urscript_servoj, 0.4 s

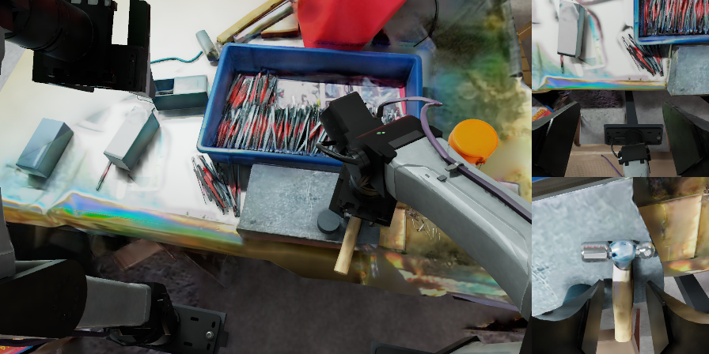R joints 35 90 62 -53 11 45, 232 -78 76, 23 -7 -97, -19 -98 2, 42. L joints 11 85 111 -87 6 10, 274 274 316, 50 -1 -87, 0 -100 0, 87. Camera -6 -10 693, 42 15 -90, 18 -98 -8
servoj([0.6100, 1.5755, 1.0871, -0.9331, 0.1886, 0.7798]) # right
rq_move(131) # right
servoj([0.1954, 1.4767, 1.9297, -1.5135, 0.1004, 0.1711]) # left
rq_move(0) # left

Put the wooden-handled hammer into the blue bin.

servoj([0.6102, 1.5753, 1.0709, -0.9123, 0.1885, 0.7799]) # right
rq_move(132) # right
